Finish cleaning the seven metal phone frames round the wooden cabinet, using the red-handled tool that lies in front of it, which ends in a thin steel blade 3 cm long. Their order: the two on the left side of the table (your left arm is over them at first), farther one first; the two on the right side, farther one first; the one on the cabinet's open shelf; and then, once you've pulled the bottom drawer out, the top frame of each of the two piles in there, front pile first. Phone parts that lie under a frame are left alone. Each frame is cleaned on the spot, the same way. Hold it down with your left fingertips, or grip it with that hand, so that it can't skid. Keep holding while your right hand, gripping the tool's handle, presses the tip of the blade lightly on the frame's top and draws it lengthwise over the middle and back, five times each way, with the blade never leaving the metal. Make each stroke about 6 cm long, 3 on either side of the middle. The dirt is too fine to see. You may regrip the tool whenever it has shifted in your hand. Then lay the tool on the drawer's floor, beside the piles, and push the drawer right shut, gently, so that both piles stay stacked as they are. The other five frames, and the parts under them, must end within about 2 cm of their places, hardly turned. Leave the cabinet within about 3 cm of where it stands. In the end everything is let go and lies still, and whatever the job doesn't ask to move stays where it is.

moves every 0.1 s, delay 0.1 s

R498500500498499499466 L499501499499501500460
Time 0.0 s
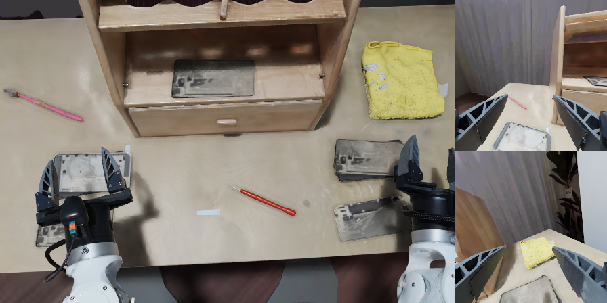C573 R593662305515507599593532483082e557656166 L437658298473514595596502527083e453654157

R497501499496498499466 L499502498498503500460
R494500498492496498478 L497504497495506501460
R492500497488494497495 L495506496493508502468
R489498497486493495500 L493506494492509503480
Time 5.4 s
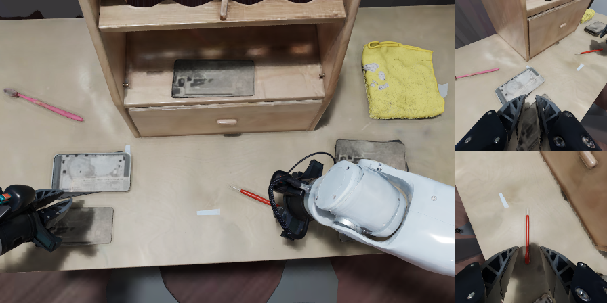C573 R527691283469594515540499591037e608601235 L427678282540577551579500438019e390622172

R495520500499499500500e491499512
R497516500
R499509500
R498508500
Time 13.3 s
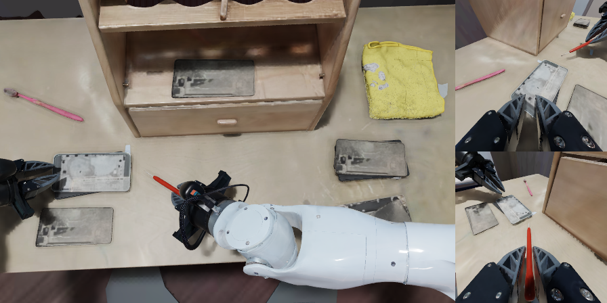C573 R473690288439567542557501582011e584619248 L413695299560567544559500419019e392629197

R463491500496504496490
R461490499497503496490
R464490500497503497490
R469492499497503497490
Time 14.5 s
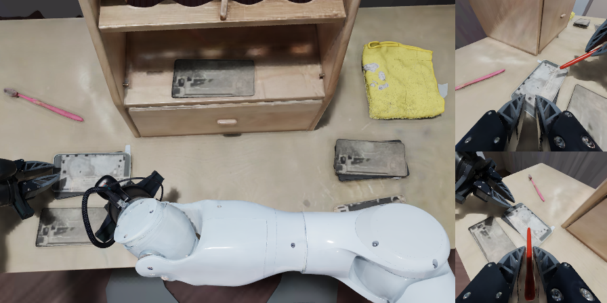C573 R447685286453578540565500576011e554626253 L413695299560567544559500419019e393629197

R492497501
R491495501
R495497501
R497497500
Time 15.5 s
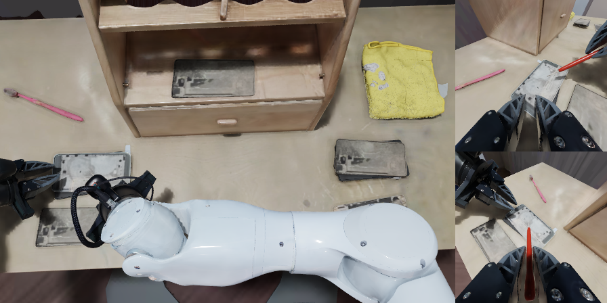C573 R445684286454579540565500576011e551626253 L413695299560567544559500419019e393629197

hold
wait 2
R500502501500500499490 L499504501
R500504502 L499507502
R501504502499500499490 L500509501
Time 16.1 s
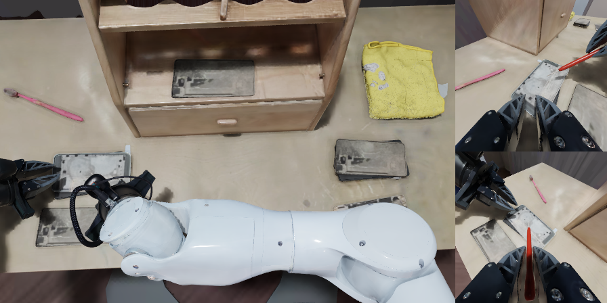C573 R444684287454579540565500576011e550626253 L413696299560567544559500419019e393630198

R501504501 L499508501
R500503501 L499508501
R500502500500500499490 L499507501501500500500
R500504501 L500507501
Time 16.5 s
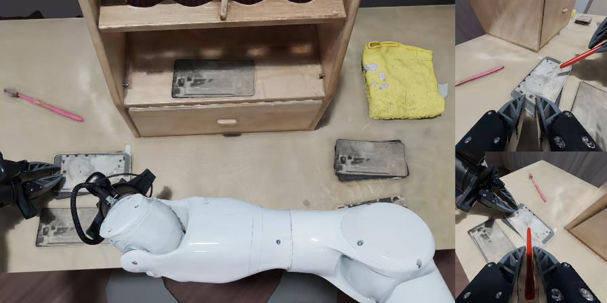C573 R444686287455580539566500575011e550626253 L413699300560567544559500419019e394631199

R500505501499500499490 L499507501
R501504501 L499505501
L499503501
L499502500
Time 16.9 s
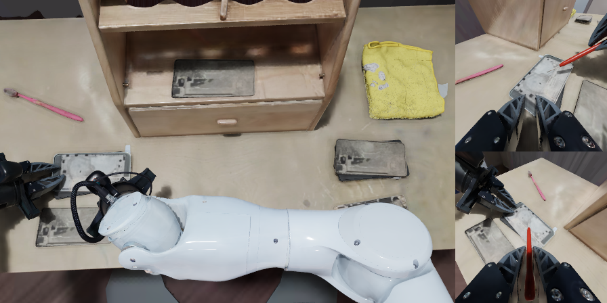C573 R445687288456581539566500575011e549626253 L413701300560567544559501419019e395632200

L499502499
L499502499
L499502499
L499502499
L499502499
L499502499
L499502499
L500502499
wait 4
R505503500500501498490 L500502499
R510506500 L500503499
R513506499500501497490 L500503499
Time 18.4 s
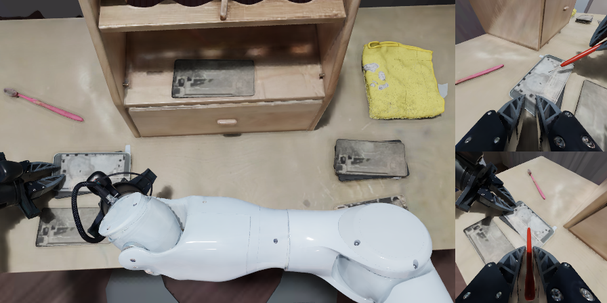C573 R446688288457581539566499575011e549626253 L413701301560566544559501419019e395632200

R514505499500502496490 L500502499
R514503498499502496490 L500502498
R515502498498502496490 L500503498
R499502500498500499490 L500503498
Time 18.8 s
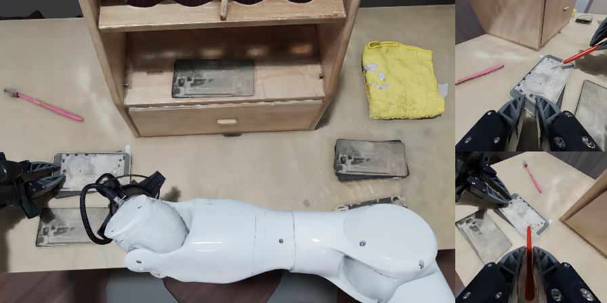C573 R451689287462584539568496574011e551626253 L413701301560566545559501419019e395632200

R480502502499497503490 L500502498
R473503503500497505490 L500502498
R475503504500497504490 L500502498
R475504503500497504490 L500502498
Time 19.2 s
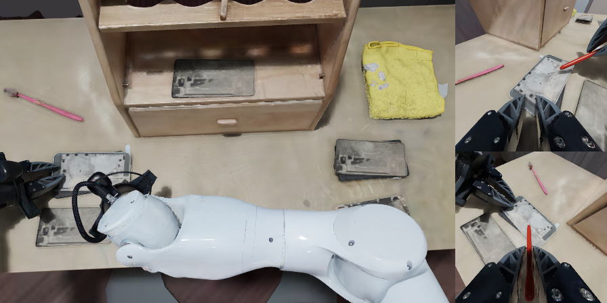C573 R444690287457583536565501576011e547626253 L413701301560566545559501419019e395632200

R474504504500497504490 L500502498
R496501502500500500490 L500502498
R518498500500503496490 L500502498
R527496499499503494490 L500502498
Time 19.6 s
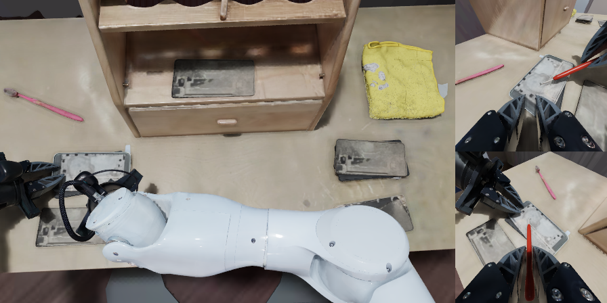C573 R439692288455582535564502577011e543626253 L413701301560566545559501419019e395632200

R526496498499503494490 L500502498
R525496499500503494490 L500502498
R525496498500503494490 L500502498
R504498500500501499490 L500502498
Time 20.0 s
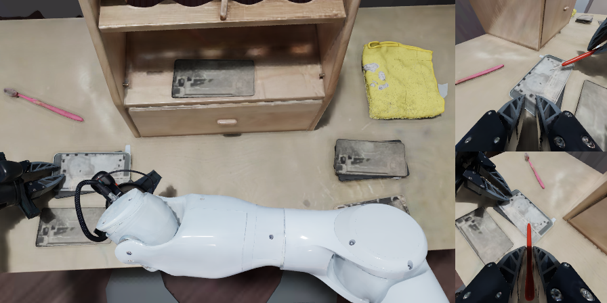C573 R450691287465587536567497574011e548626253 L413701301560566545559501419019e395632200

R484500502500498504490 L500502498
R475503503499497505490 L500502498
R475504503499497504490 L500502498
R474504504500497504490 L500502498
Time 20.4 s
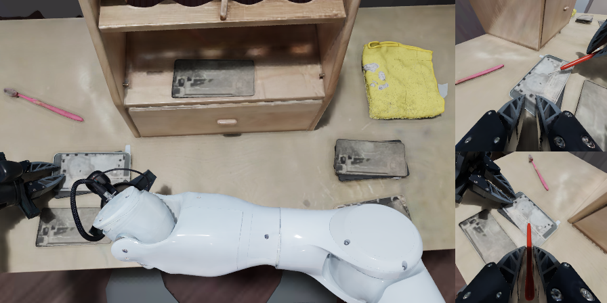C573 R445691287460586533565501576011e546626253 L413701301560566545559501419019e395632200

R474503504500497505490 L500502498
R496501502500500500490 L500502498
R518498501500503495490 L500502498
R526496499500503494490 L500502498
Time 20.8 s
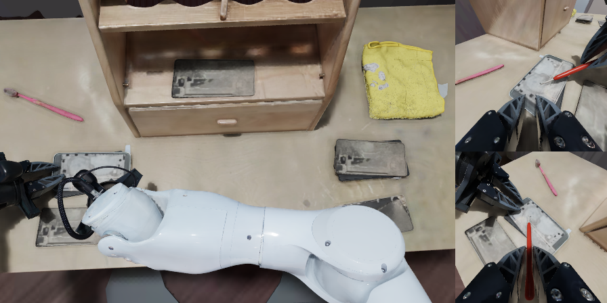C573 R440693287458585532564502577011e542625253 L413701301560566545559501419019e395632200

R526496499500503494490 L500502498
R526496498499503494490e513492505 L500502498
R526495498499503494490e512490506 L500502498
R506498502501500498490 L500502498
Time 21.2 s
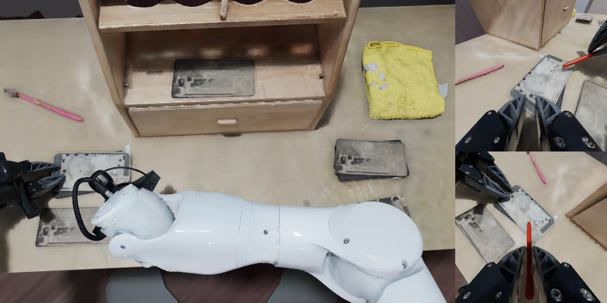C573 R450692286467589532567498574011e546625254 L413701301560566545559501419019e395632200

R484501502500498503490 L500502498
R474503503500497505490 L500502498
R474504504500497505490 L500502498
R475505503500498504490 L500502498
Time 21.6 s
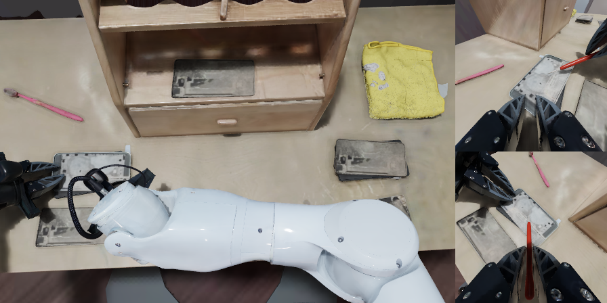C573 R445692287463588531565500576011e544623254 L413701301560566545559501419019e395632200

R474505503500498504490 L500502498
R495502500499500500490 L500502498
R518499499499502496490 L500502498
R527496499499503494490e514494506 L500502498
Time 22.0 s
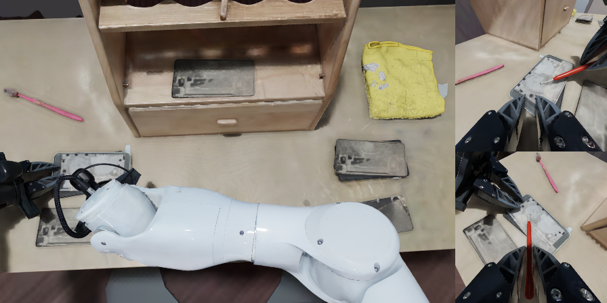C573 R440693287461587530564502577011e539623254 L413701301560566545559501419019e395632200

R526496499500503494490e513492506 L500502498
R526495500501503493490 L500502498
R527496499500503493490 L500502498
R504498500499500499490 L500502498
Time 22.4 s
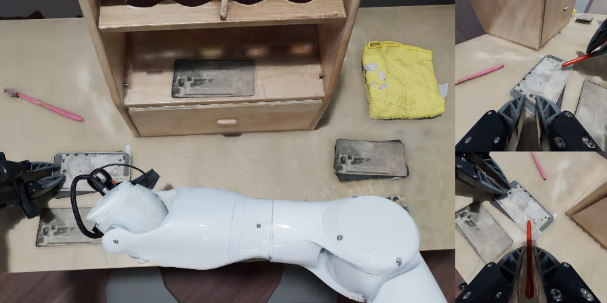C573 R451693286471591531567497574011e544621255 L413701301560566545559501419019e395632200

R483501503500498504490 L500502498
R474503503500497505490 L500502498
R474504502499497505490e483494501 L500502498
R475504503500498505490e482494500 L500502498
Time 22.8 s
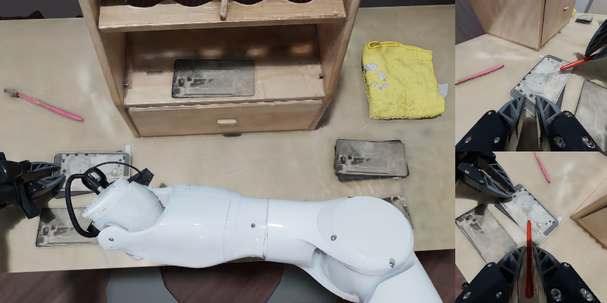C573 R445693286466590528565501576011e541621255 L413701301560566545559501419019e395632200

R475504506501497504490 L500502498
R496501502500499499490 L500502498
R518498501500503495490 L500502498
R527496499500503494490 L500502498
